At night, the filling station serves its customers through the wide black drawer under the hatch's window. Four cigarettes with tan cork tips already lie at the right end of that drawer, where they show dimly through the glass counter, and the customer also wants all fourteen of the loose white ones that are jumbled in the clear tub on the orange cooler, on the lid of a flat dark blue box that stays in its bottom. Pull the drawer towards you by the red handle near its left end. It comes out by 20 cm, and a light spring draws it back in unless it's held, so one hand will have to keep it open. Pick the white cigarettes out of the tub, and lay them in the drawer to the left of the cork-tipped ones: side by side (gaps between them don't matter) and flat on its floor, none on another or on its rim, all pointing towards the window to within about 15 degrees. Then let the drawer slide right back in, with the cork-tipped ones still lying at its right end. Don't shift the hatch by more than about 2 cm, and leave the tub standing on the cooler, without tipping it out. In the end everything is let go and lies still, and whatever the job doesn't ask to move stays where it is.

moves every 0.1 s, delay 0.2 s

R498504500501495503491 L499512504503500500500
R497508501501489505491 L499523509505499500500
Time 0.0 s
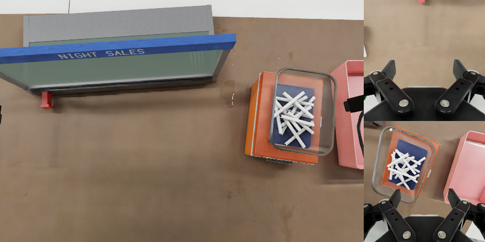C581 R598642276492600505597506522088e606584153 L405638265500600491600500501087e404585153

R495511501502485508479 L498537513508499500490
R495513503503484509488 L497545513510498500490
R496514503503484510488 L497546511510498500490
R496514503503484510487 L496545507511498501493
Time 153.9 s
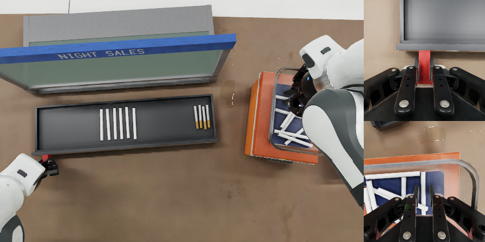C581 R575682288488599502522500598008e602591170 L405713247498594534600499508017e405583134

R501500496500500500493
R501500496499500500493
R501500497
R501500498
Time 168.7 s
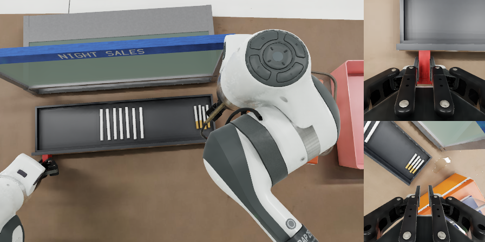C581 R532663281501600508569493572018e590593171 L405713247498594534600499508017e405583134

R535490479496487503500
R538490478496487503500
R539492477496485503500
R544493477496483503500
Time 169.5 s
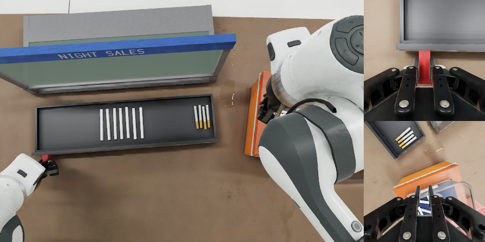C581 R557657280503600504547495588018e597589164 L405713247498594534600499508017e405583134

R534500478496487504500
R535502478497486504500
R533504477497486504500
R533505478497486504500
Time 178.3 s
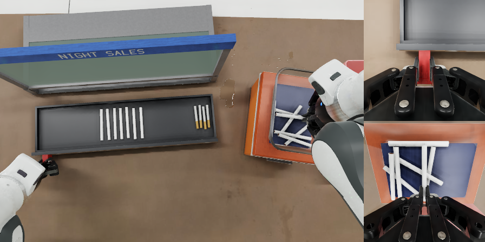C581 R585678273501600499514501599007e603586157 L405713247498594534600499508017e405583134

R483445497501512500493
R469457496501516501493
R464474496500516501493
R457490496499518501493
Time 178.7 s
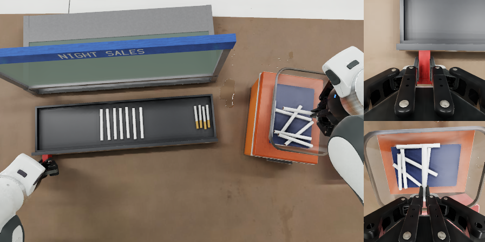C581 R582661273501600500523500597007e603585156 L405713247498594534600499508017e405583134

R455498498499519501493
R459503500499518501493
R457505502499516501493
R455507504498515500493
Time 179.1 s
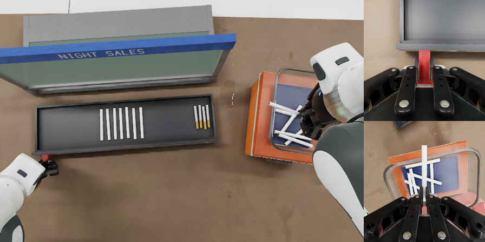C581 R568658271501600501541499591007e601585156 L405713247498594534600499508017e405583134

R452507505498515500493
R464506506498511500493
R463506507499510500493
R461506507499510500493
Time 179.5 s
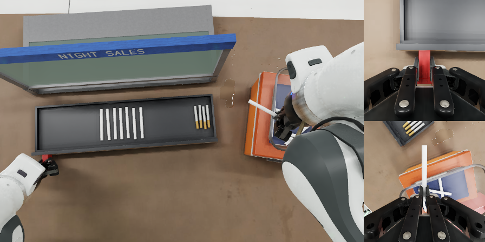C581 R555659271501600500552499585007e598586158 L405713247498594534600499508017e405583134

R455506506499511500493
R464505505499509500493
R462506505499508500493
R460506506499509500493
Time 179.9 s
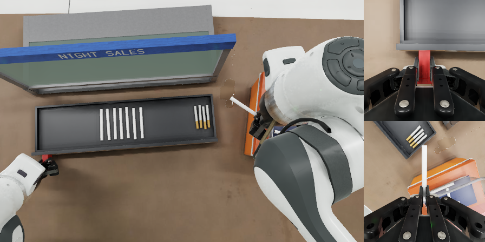C581 R545659271500600501559499581007e596588161 L405713247498594534600499508017e405583134

R454506505499509500493
R463506505499507500493
R461507506498507500493
R460507506498509500493
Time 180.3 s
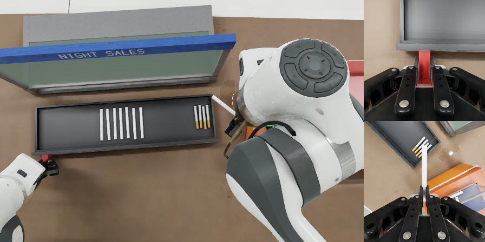C581 R533660270500600501565499576007e592590166 L405713247498594534600499508017e405583134

R454507506499510500493
R463506506499508500493
R460509506499509500493
R459510506499511500493
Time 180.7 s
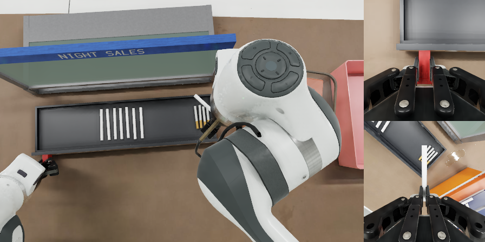C581 R523661270500600501570499572007e588593169 L405713247498594534600499508017e405583134

R453511506499513500493
R462510506499510500493
R461514506499511500493
R460517506499513501493
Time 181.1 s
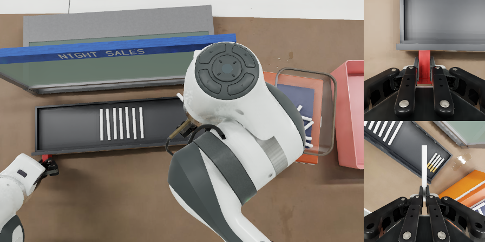C581 R511663270501600501577499564007e583597174 L405713247498594534600499508017e405583134

R455520506499515501493
R464517505499511500493
R464521506499512500493
R464525506499514500493
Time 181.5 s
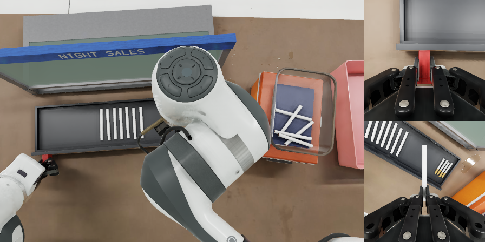C581 R501666270500600501584500555007e578602178 L405713247498594534600499508017e405583134

R461530506499517500493
R470525506499513500493
R472530506499513500493
R474535507500514500493
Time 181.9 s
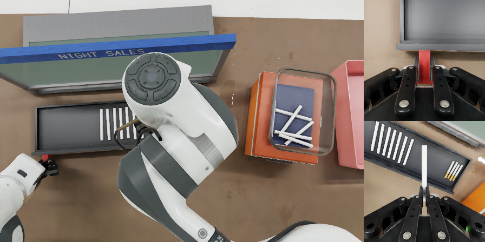C581 R491673270500600500590500543007e572608181 L405713247498594534600499508017e405583134

R473540507500517500493
R477533507501513500493
R480537507501513500493
R483540507501514501493
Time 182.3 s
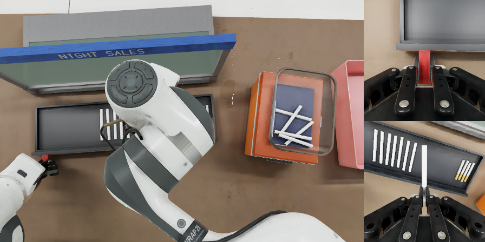C581 R485683270501600499595500530007e567614184 L405713247498594534600499508017e405583134

R484546507501516501493
R487537506501512501493
R491541504501511501493
R493543502501511501493
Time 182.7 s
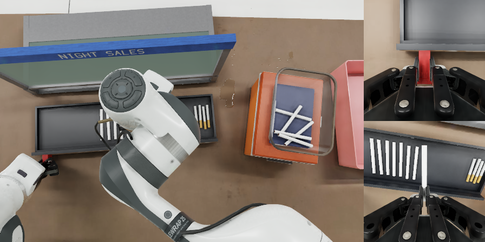C581 R481692271501600499598500519007e565618185 L405713247498594534600499508017e405583134

R496541501501511501493
R498539500500508500493
R499535499500505500493
R499531499500504501493
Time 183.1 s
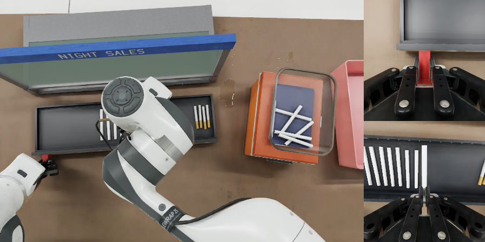C581 R480703271501600500599500510007e563620187 L405713247498594534600499508017e405583134

R498523499500503501493
R499520498
R499517498
R499517497
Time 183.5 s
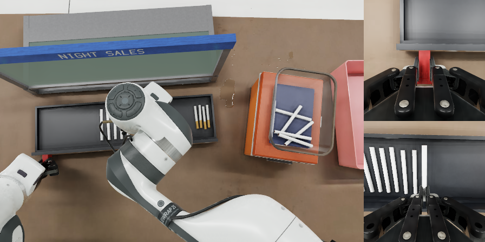C581 R480709271501600500600499509007e563621187 L405713247498594534600499508017e405583134

R499515498
R499515498
R499515498
R499516497
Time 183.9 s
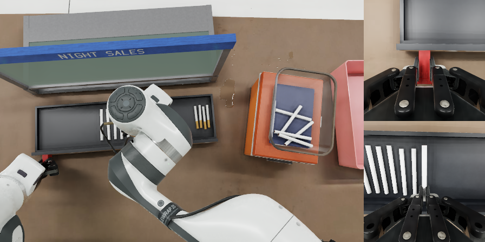C581 R480711270501600499600499509007e563621187 L405713247498594534600499508017e405583134

R499516497
R499514498
R500511499
R500509500
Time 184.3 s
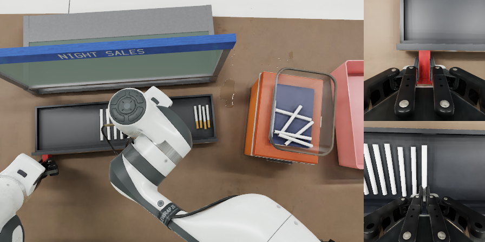C581 R480714269501600499600499509007e563621187 L405713247498594534600499508017e405583134

R500508500
R499507500
R499507500
R499506500
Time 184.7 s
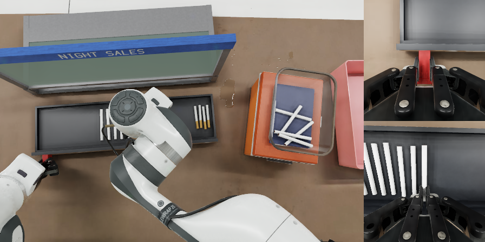C581 R480714269501600500600500509007e563621187 L405713247498594534600499508017e405583134

R499504499
R499502499
R498501499
R498500499
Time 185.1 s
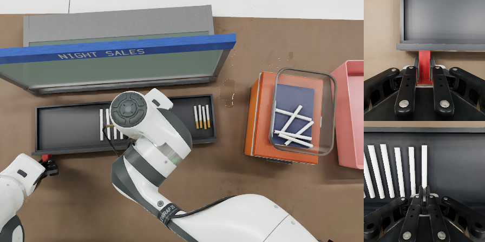C581 R480716269501600501600499508007e562621187 L405713247498594534600499508017e405583134

R498500498
hold
hold
hold
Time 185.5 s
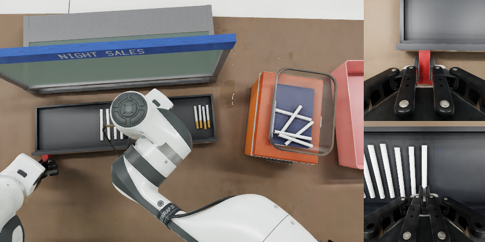C581 R480716269500600500600500507007e562621187 L405713247498594534600499508017e405583134

hold
hold
R500500500500499500514
R500500501500499500507
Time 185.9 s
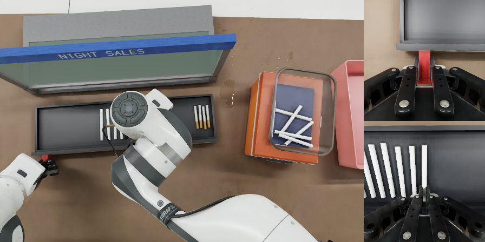C581 R479716269500600500600500507007e562621187 L405713247498594534600499508017e405583134

R500500501500499500507
R500500501
R500500501
R500500500
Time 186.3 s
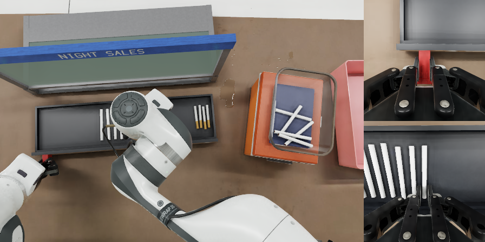C581 R479716269500600500600500507014e562621187 L405713247498594534600499508017e405583134

hold
hold
hold
hold
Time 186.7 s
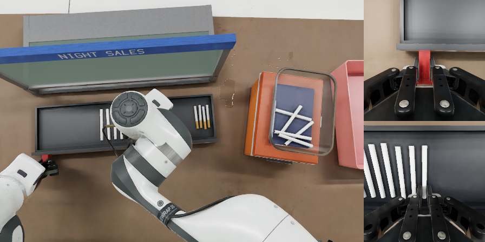C581 R479716269500600500600500508014e562621187 L405713247498594534600499508017e405583134

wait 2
R500489500
R500478500
R507459500501506501500
R515444499502511501500
R531434496502515500500
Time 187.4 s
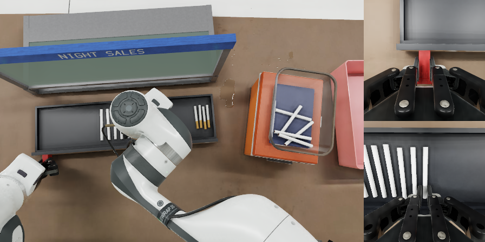C581 R479713270499600501600501507014e563620186 L405713247498594534600499508017e405583134

R544431493502516500500
R555434489501515500500
R562439487500514500500
R566443486500513500500
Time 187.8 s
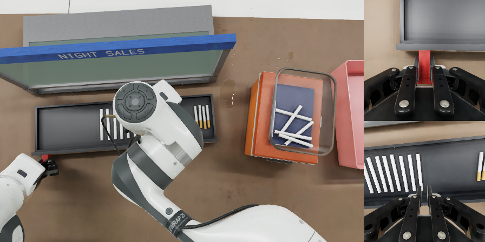C581 R485695273497600505600503496014e568611182 L405713247498594534600499508017e405583134

R567446485500512500500
R566448484500513500500
R566450483500513500500
R567454483501514500500
